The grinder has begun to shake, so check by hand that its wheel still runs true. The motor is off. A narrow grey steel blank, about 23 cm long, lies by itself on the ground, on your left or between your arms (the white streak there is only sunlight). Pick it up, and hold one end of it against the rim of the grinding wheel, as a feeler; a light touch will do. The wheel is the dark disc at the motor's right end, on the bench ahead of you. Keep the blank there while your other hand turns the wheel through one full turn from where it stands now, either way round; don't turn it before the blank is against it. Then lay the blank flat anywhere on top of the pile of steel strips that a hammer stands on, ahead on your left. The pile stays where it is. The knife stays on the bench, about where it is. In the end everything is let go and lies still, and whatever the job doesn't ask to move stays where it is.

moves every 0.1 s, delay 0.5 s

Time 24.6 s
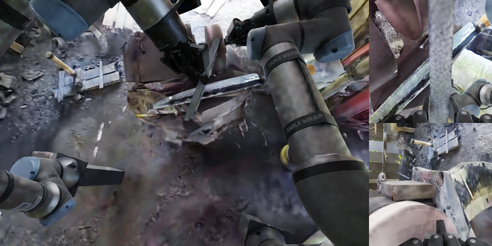C572 R509649351416555500555584506000 L495618303542582461578445470028

R502510477496493500500
R502507477496493500500 L500501500
R502505478496494500500 L500501499
R502503479496494500500 L501501499
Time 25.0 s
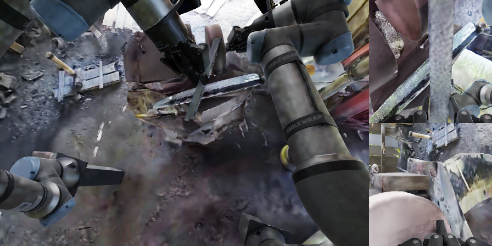C572 R509653348416555495554584505000 L495619303542582461578445470028

R502500479496494499500
R502498478496494499500
R502495478496494499500
R502493480496494499500
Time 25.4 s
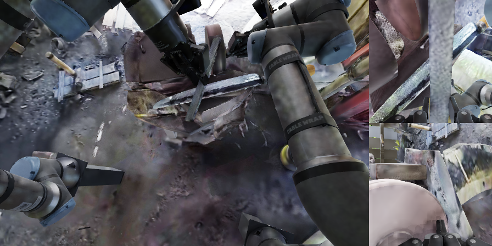C572 R510655344417555490554584506000 L495619303542582461578445470028

R502490482497494500500
R502488483497494500500
R501487484497495500500
R501485485498495500500 L500501500
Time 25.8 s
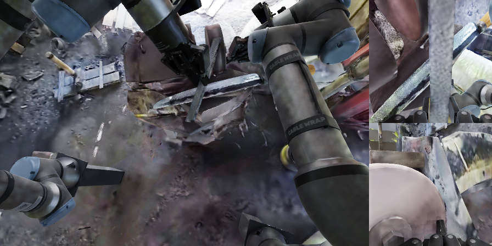C572 R511656338418555484555584505000 L495619303542582461578445470028

R501484486498496499500
R501483487498496499500
R501482489498497499500
R501481490499497500500 L500501500
